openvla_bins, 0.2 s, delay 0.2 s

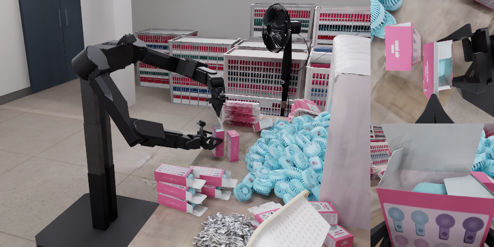R 163 74 2004, 93 -12 36, 38 32 -87, 78. L 169 -42 1999, 8 100 1, -98 8 -20, 0. Camera 866, 0 -94 -34

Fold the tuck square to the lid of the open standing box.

128 128 128 128 128 128 192 124 132 129 128 128 128 0
